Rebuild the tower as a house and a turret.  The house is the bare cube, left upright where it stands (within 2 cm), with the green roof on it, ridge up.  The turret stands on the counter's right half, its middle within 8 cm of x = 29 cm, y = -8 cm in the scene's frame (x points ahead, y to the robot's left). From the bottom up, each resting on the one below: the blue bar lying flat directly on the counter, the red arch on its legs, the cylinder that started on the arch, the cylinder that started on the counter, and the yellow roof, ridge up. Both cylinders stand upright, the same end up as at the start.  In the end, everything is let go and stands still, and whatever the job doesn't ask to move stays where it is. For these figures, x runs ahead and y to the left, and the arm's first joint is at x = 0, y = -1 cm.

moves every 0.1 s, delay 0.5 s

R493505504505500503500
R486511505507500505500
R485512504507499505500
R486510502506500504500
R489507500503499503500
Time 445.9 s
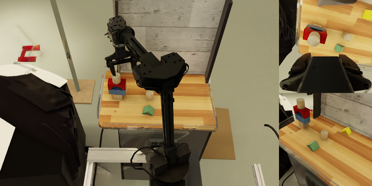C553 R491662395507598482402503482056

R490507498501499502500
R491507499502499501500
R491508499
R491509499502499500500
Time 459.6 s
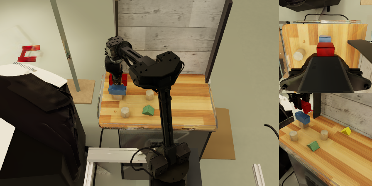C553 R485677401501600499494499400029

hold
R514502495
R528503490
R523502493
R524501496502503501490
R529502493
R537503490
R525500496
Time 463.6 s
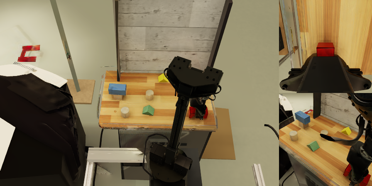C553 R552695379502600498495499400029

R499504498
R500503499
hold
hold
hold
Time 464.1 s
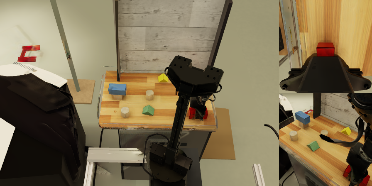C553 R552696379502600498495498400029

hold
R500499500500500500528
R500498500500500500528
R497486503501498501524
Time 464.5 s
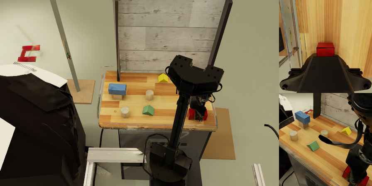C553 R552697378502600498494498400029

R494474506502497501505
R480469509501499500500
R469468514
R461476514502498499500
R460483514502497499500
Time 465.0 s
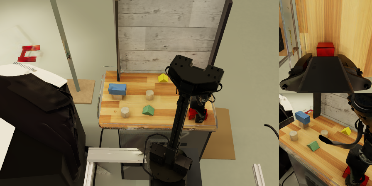C553 R552697378501600497494497400053

R460487512
R473490508500497500500
R473492508
R468494509499499499500
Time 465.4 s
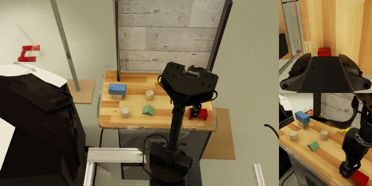C553 R545688380499600497490497401055

R460494511498498500500
R472496507499496500500
R473496506500497499500
R468496507
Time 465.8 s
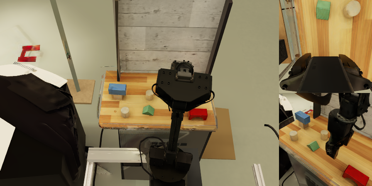C553 R533685384499600498490498401055

R460496510
R473497506499497499500
R473499504498497499500
R468498506
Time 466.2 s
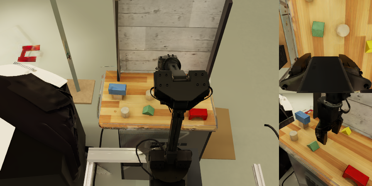C553 R523683388499600499489499401055

R466499508499499499500
R465499507
R468501505
R471501505
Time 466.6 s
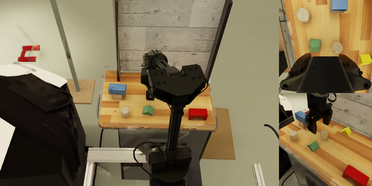C553 R512681391499600499488499401055

R476501502
R485500501
R488501500
R489501501499500499500
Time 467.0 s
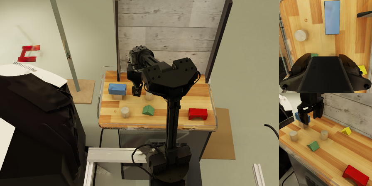C553 R500681395498600499486499401055

R488501501
R489501500
R490501500
R491502500
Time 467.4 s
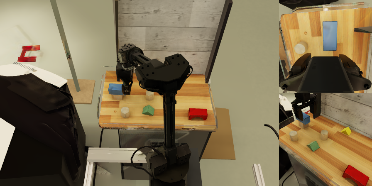C553 R493681397498600499487498401055

R491501500
R492500499
R495500498
R496499498
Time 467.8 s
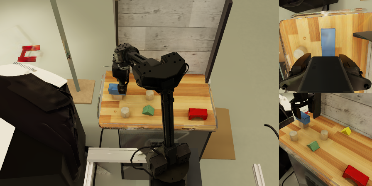C553 R490682398498600499486498401055

R497499498
R498499498
R498499498
R498499498
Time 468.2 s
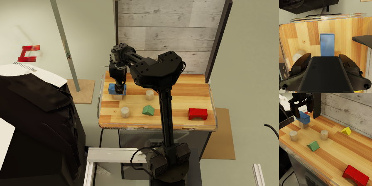C553 R487683399498600498487498401055

R498499499
hold
hold
hold
R496499503500501499500
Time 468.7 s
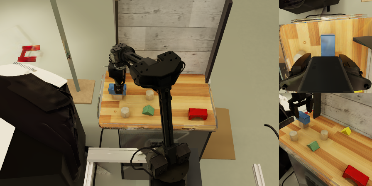C553 R487683398498600498487498401055

R490498506501501498500
R491512504
R494525501
R498525500
R501520499
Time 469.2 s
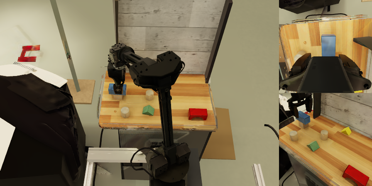C553 R486682398499600498487498401055

R500511499500500501460
R500506499500500501460
R500503500501500501460
R500502500501500501473
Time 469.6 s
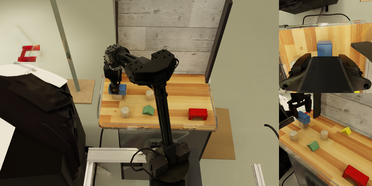C553 R483687400501600498487499401055

R499494501501500501472
R499486502501500501472
R506480504502501501490
R512478504501503501490
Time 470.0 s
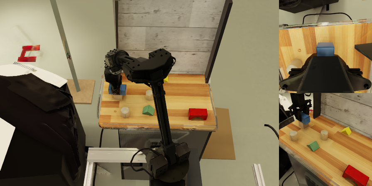C553 R484690400501600498487498401029

R509481505502503502490
R504490504
R503495503
R502495503
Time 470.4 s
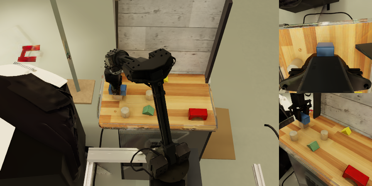C553 R484690399502600497487497401029

R502495503
R502497502
R501498501
hold
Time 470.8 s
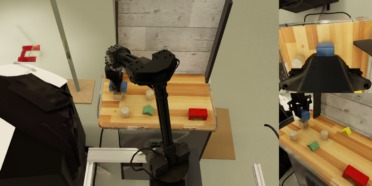C553 R485686399502600497486497401029

hold
hold
R515499497
R530500494
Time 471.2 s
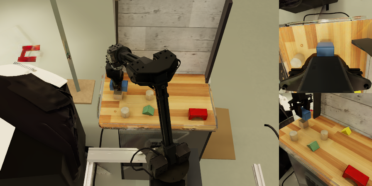C553 R485685400501600498486498401029

R524500496
R525500498
R530500496
R538500495
R525499498
R525501497
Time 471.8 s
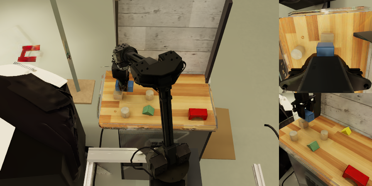C553 R491684399501600497487497401029

R531503495
R538504494501501500490
R526502497502502500490
R525504497501503500490
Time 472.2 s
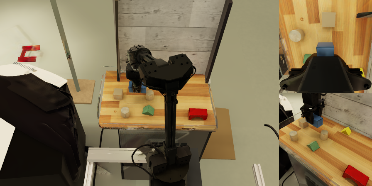C553 R503683397501600497487497401029

R530508496
R529508495
R527512494500503500490
R524516495500501501490
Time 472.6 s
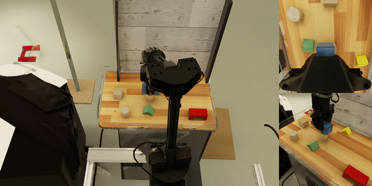C553 R514684395501600497488498401029

R522518494
R513511497
R507514496
R505516497
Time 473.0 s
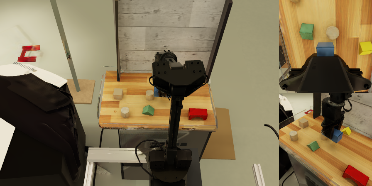C553 R524686394501600498488498401029

R505517497
R505515497
R503513497
R503512497
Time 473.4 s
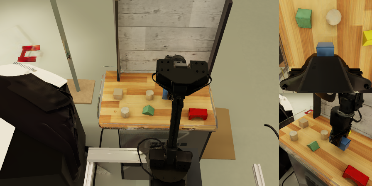C553 R531689393501600500487500401029

R502511497
R500510498
R499511498
R499510498
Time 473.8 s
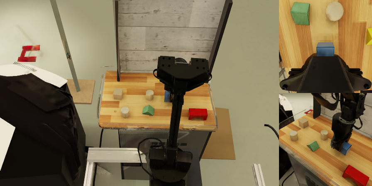C553 R532693393501600500487500401029

R499508497
R499506497
R499505498
R499505499
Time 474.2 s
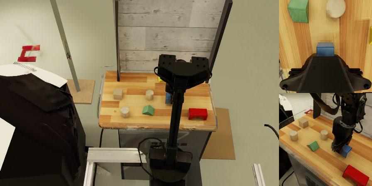C553 R533695393501600500487500401029

R499505498
R499503499
R499502499
hold
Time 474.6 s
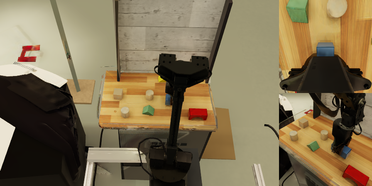C553 R533696393501600499487499401029

hold
hold
R500499500499500500529
R500499500499500500529
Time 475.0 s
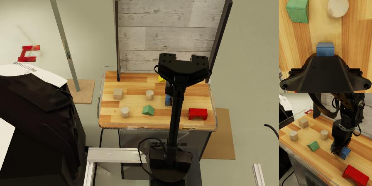C553 R533697392501600499487499401029

R500486501500500500524
R501473502501500500505
R506471497500499500500
R512472494502498500500
R523483488
R528491486502499499500
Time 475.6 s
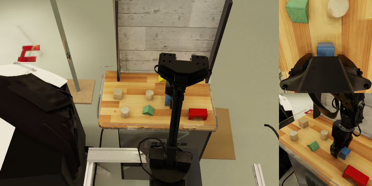C553 R533697392500600498487498401053

R527496485
R520496490
R516499491501500500500
R513501492
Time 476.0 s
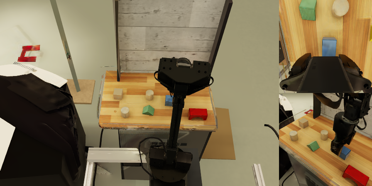C553 R535689390500600498490498401055

R511501493500501499500
R509501496
R508502496
R508502495
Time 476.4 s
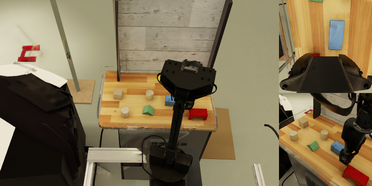C553 R543689386500600498491498400055

R508501495500500500500
R508502496
R506501497
R504500498
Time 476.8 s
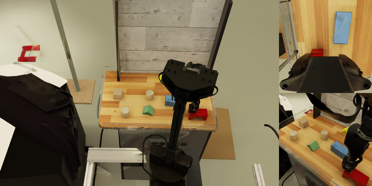C553 R547689383500600498492498400055

R502500499
hold
hold
hold
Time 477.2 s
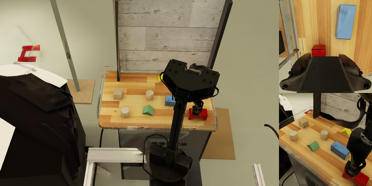C553 R549690382500600498492498400055

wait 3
R503496494
R506493489
R506507490
R504521494
R502523496
R499519496
R499511498498500501460
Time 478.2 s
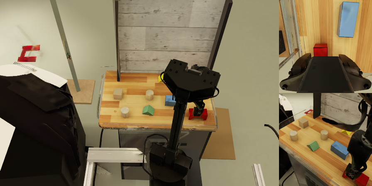C553 R550690380500600498492498400055

R499506499499500501460
R499503500499500500460
R500501500500500500472
R500491501500500500472
